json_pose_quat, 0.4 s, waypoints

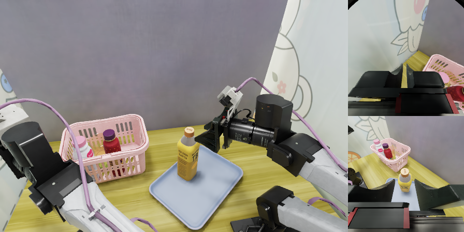R 205 -73 229, 67 72 -17, 73 -68 0, 59. L 187 408 250, 72 68 -11, 69 -73 0, 10. Camera -237 92 635, 79 -14 -60, -18 -98 0
{"right": {"position": [0.205, -0.073, 0.229], "rotation": [0.259, -0.699, -0.307, -0.591], "gripper": 0.059}, "left": {"position": [0.187, 0.408, 0.250], "rotation": [0.246, -0.691, -0.276, -0.621], "gripper": 0.010}}

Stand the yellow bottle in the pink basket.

{"right": {"position": [0.239, -0.037, 0.205], "rotation": [0.258, -0.703, -0.304, -0.589], "gripper": 0.058}, "left": {"rotation": [0.245, -0.691, -0.277, -0.621], "gripper": 0.009}}
